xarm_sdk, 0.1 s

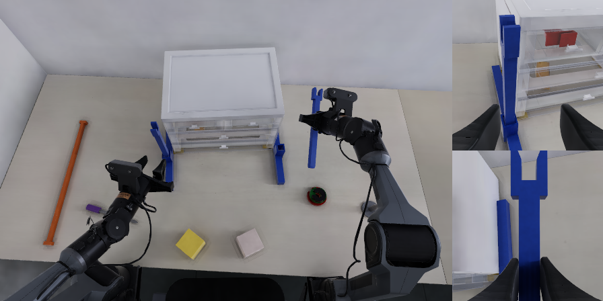R 461 -250 197, 61 19 -77, 0 -97 -24, 16. L 292 203 213, 89 -20 -41, -17 -98 9, 47. Camera 10 -6 937, 41 2 -91, 5 -100 0
right.set_servo_cartesian([460.6, -249.5, 196.9, -162.7, -36.1, -10.2])
right.set_gripper_position(138)
left.set_servo_cartesian([292.3, 203.1, 212.6, 167.8, -64.9, 1.0])
left.set_gripper_position(405)

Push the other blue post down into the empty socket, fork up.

right.set_servo_cartesian([447.8, -219.8, 221.7, -156.7, -39.5, -15.2])
right.set_gripper_position(0)
left.set_servo_cartesian([288.1, 180.1, 228.9, 160.3, -63.0, 1.6])
left.set_gripper_position(413)
